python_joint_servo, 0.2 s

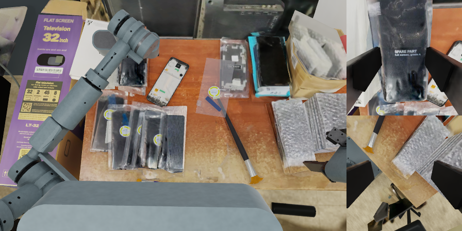R joints 155 -75 -75 -120 33 138 -42, 348 -362 155, 16 19 -97, 76 -66 0, 88. L joints -164 -111 125 -67 7 96 -38, 634 114 63, 25 4 -97, 0 -100 -4, 68. Camera 190 -12 927, 30 1 -95, 2 -100 0
right.servo_j([2.698, -1.302, -1.313, -2.101, 0.568, 2.409, -0.739])
right.gripper.move(0.088)
left.servo_j([-2.859, -1.934, 2.175, -1.169, 0.127, 1.673, -0.659])
left.gripper.move(0.068)

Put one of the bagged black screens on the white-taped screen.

left.servo_j([-2.855, -1.926, 2.181, -1.157, 0.118, 1.655, -0.661])
left.gripper.move(0.057)
